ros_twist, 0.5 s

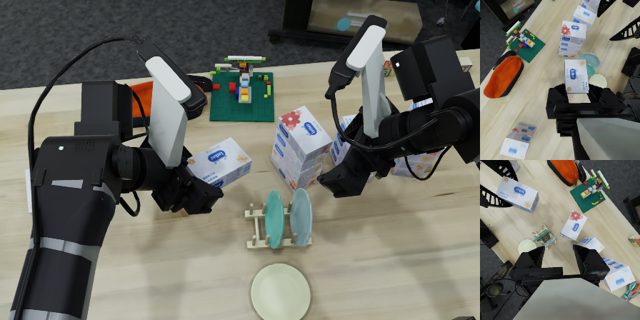R 316 -99 224, 32 45 -83, 80 -60 -2, 85. L 308 116 215, 29 -58 -76, -86 -50 6, 56. Camera 19 90 768, 49 -5 -87, -11 -99 0

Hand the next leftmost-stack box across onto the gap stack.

right_twist: {linear: {x: -0.018, y: 0.033, z: -0.003}, angular: {x: 0.11, y: -0.02, z: 0.92}}
right_gripper: {position: 0.084}
left_twist: {linear: {x: -0.011, y: -0.116, z: 0.001}, angular: {x: 0.04, y: 0.02, z: -0.75}}
left_gripper: {position: 0.042}
